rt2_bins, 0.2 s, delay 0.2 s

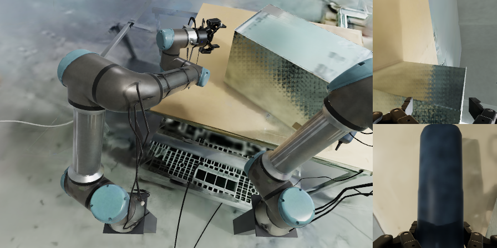R 432 -755 77, 20 -15 -97, 61 80 0, 66. L 716 -95 315, 51 -80 -32, 25 -22 94, 88. Camera -119 48 933, 51 1 -86, 2 -100 0

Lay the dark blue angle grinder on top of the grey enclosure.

0 128 128 128 128 128 128 180 128 128 128 128 128 128 0
